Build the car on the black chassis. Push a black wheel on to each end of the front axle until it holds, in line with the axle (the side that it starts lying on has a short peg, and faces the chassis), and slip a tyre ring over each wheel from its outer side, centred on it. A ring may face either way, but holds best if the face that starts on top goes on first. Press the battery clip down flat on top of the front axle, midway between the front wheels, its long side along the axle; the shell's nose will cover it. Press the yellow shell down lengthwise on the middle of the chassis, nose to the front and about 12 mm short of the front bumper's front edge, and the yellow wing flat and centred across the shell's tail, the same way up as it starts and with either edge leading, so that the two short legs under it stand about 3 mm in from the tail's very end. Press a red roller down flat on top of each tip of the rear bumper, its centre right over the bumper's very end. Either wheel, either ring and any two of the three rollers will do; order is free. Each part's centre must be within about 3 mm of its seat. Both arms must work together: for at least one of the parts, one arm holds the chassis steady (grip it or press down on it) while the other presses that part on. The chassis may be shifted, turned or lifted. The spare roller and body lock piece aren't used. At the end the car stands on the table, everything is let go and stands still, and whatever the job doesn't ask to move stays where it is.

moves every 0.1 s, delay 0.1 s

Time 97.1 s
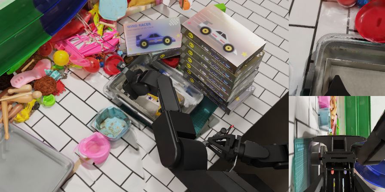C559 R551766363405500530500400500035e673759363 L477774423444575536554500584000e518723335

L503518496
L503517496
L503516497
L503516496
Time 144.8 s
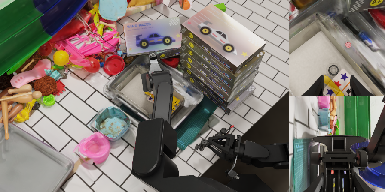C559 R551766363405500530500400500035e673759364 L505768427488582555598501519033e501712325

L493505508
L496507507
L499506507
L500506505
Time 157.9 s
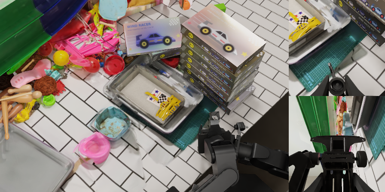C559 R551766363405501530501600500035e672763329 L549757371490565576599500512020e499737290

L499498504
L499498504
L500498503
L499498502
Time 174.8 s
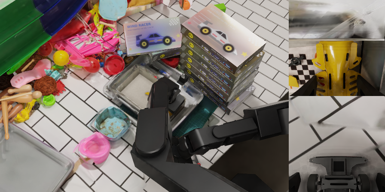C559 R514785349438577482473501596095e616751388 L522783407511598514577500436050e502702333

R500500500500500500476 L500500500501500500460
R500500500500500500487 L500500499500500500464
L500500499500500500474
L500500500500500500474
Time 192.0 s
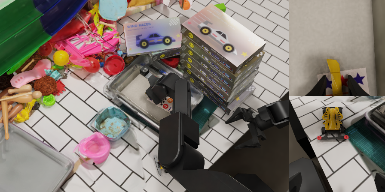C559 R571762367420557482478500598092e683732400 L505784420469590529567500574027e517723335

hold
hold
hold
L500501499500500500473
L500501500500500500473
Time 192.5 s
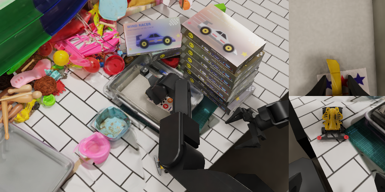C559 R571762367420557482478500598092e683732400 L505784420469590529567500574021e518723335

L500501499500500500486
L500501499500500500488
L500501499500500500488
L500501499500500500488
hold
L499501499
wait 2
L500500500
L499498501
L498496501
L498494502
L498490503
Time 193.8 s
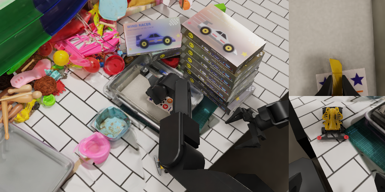C559 R571762367420557482478500598092e683732400 L505784420469591529567500574013e518723335

L497487504
L496480505
L495473506
L494462504502502503490
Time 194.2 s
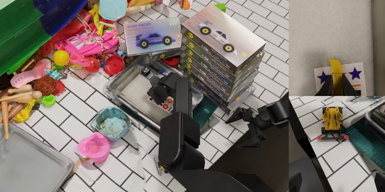C559 R571762367420557482478500598092e683732400 L507784419472592527567499574013e517723335

L492451502503503504490
L495451493504506505490
L503459484504509505490
L507469481504511504490
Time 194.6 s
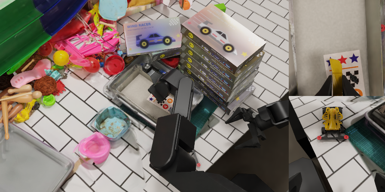C559 R571762367420557482478500598092e683732400 L508773414473592527569500572013e511720331

L511478478503511503490
L513484475503510503490
L516490471502510502490
L511495479501507501490
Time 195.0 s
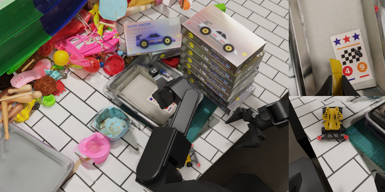C559 R571762367420557482478500598092e683732400 L513767404475591532578499563013e502720322

L511494479502508502490
L512492475502508502490
L515495466501510501490
L509496477501507502490
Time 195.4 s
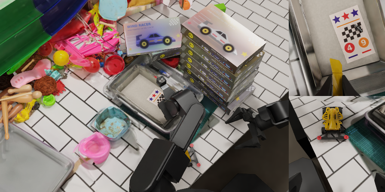C559 R571762367420557482478500598092e683732400 L518767394478591535583499555013e498721314

L510494478502507502490e488492487
L513493475502508502490e487491485
L514493466500510502490
L506491480502507502490
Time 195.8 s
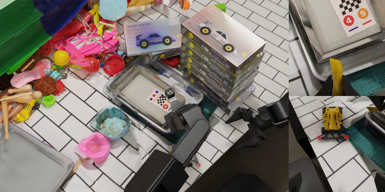C559 R571762367420557482478500598092e683732400 L524768383481591536588499547013e494721307

L510494479501507501490
L513495473501508501490
L515496465501510501490
L509497476501507501490
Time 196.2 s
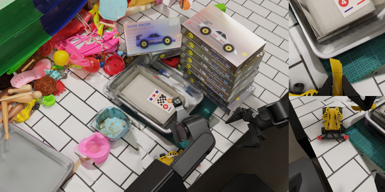C559 R571762367420557482478500598092e683732400 L529767373484591539592499538013e491721301

L509498479501506501490
L510497480502506502490e494495490
L511500474501507501490e493495487
L507500481500506501490
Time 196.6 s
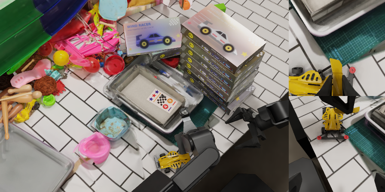C559 R571762367420557482478500598092e683732400 L533767364487590541595500531013e490721295

L504502487500504500490
L503505491500503501490
L501507490
L500504493501502501490
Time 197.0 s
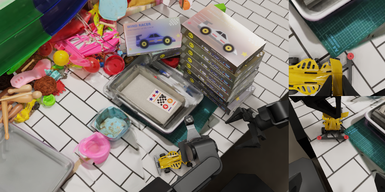C559 R571762367420557482478500598092e683732400 L536770359490591540596499526013e489722292

L499502495
L498501496
L497501500
L497502501
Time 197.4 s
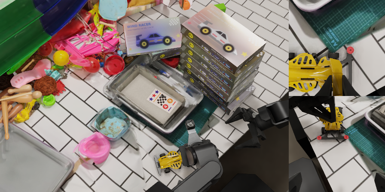C559 R571762367420557482478500598092e683732400 L537772357491591541597499525013e489724290

L496505500
L495503500
L493501501
L492499502
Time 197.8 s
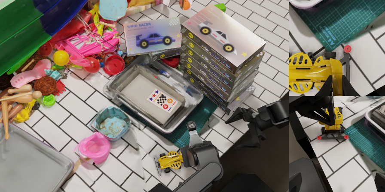C559 R571762367420557482478500598092e683732400 L538774357491591541597498524013e490725289

L492498502
L493498502
L493498502
L494498503
L495498502
L497498501
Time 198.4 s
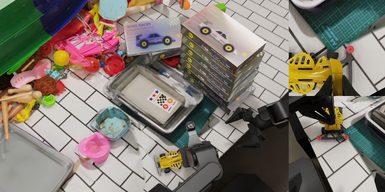C559 R571762367420557482478500598092e683732400 L537774357491591541597499525013e490725289

L498498502
L499498502
L499498502
L499499502
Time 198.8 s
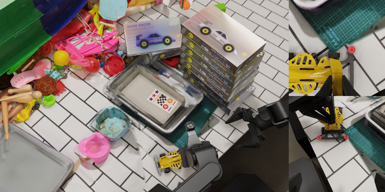C559 R571762367420557482478500598092e683732400 L537774357490591541597499525013e490724289

hold
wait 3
L501503500500501500490
L500507500
L500507498
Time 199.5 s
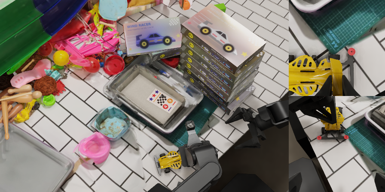C559 R571762367420557482478500598092e683732400 L536774358490590542597500524013e490724289

L501509496
L502510496
L502511495
L504513493497500498490
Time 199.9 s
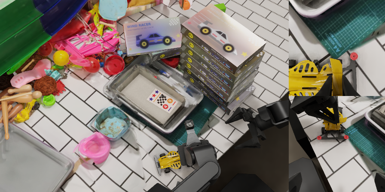C559 R571762367420557482478500598092e683732400 L535775359488589544597501524013e490724289

L504514493497500498490
L502514494
L500512494
L499510495
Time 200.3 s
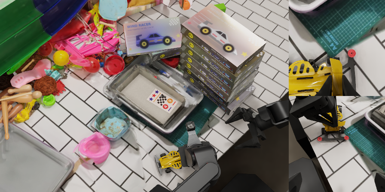C559 R571762367420557482478500598092e683732400 L537776358490590543598500522013e490725288

L499510495
L498509496
L498509496
L499509495
L498509496
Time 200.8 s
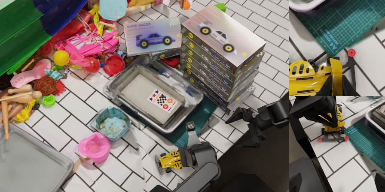C559 R571762367420557482478500598092e683732400 L537777358490590543598500522013e490725288

L499509496
L498507497
L498507497
L498507497
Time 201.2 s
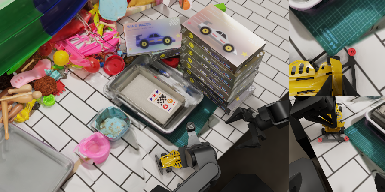C559 R571762367420557482478500598092e683732400 L537777358490590543598500522013e490726288

L498507497
L498507497
L498507497
L498507497
L498507497
L498507497
L498507497
L498505497
L498504497
L499502497
L499500497
L499498498
L500496499
L501494499
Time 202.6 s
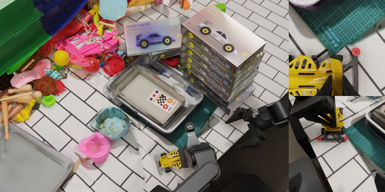C559 R571762367420557482478500598092e683732400 L536777357490591541597500523013e490726288

L501492500
L501492501
L502493501
L502494501
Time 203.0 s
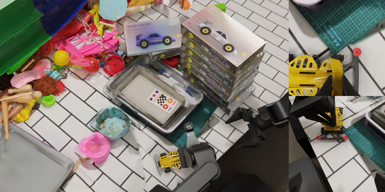C559 R571762367420557482478500598092e683732400 L536777357490591540597501524013e490725288

L502494501
L502494501
L501495500
L500497500
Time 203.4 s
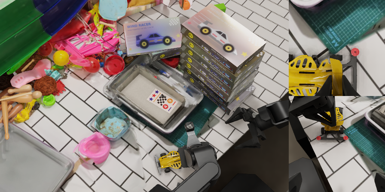C559 R571762367420557482478500598092e683732400 L536776357490591541597500523013e490725288

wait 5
L500501500
L500502500
L501503499500501500490
L501504499
L501504498
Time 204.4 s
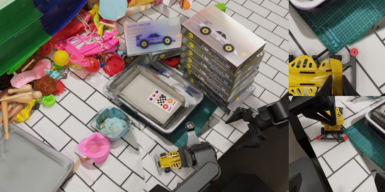C559 R571762367420557482478500598092e683732400 L536776357490590542597500523013e490725288

L501504498
L501504499
L501504498
L501504498
L501503499
L501503499
L501503499
L501503499
L501502499
L501502499
L501502499
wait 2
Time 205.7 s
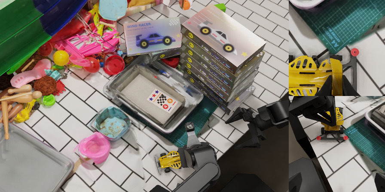C559 R571762367420557482478500598092e683732400 L536776357490590542597500523013e490725288

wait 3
L499501499
L499502499
L499504499
L499505499
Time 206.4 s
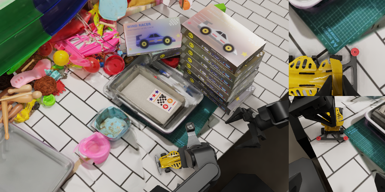C559 R571762367420557482478500598092e683732400 L536777357490590542598500522013e490725288

L499504499
L500504499
L499504499
L500504499
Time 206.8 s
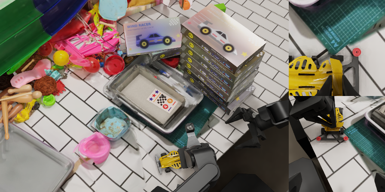C559 R571762367420557482478500598092e683732400 L536778357490590542598500522013e490726287

L499504499
L499502500
L499502499
L499502499
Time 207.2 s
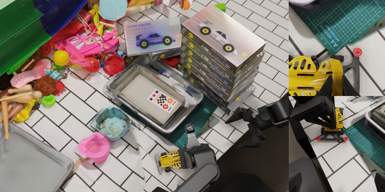C559 R571762367420557482478500598092e683732400 L536779357490590542598500522013e491726287

L499502499
L499502499
L499502499
L499502499
L499502499
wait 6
L499502500
L499502500
L499502499
L499502499
L499502499
L499502499
L499502499
L499502499
L499502499
L499502499
L499502499
L499502499
L499502499
L499502499
L499500499500500500515
L499498499500500500515
L499498499500500500513
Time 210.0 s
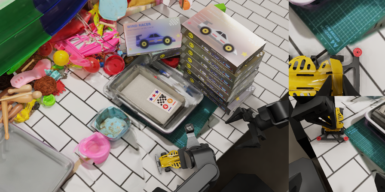C559 R571762367420557482478500598092e683732400 L536779357491590542597500522019e491726287

L500496501
L500496501
L500496500
L500496500
L500496501
L500496501
L501496501
L501496501
L501496502
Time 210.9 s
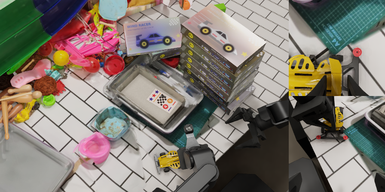C559 R571762367420557482478500598092e683732400 L536779357491591541597500523026e490726286

L501497502
L501498501
L501498501
L501498501
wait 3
L500495501
L500491501
L499481501
L498474500
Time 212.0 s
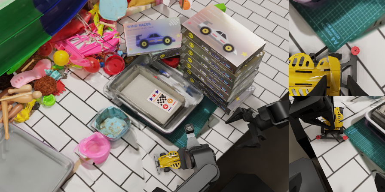C559 R571762367420557482478500598092e683732400 L536777356491591541597499523026e490725286

L492471490
L487473480
L486484477
L491491486
